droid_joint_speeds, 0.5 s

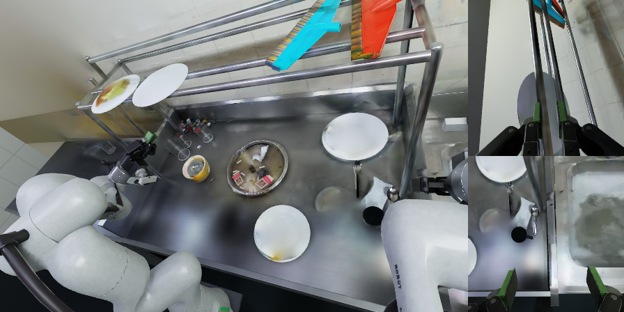R joints -3 -64 -7 -161 -3 125 -7, 346 -356 402, 48 1 -88, 2 -100 0, 88. L joints 48 -1 11 -135 -94 63 -108, 441 501 501, 61 -70 37, 60 11 -79, 22. Camera 0 -205 959, 53 49 -69, 30 -87 -39

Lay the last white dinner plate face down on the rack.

[0.00, 0.00, 0.00, 0.00, 0.00, 0.00, 0.00, 0.00, -0.03, 0.25, -0.01, 0.08, 0.25, -0.17, 0.74, 0.74]
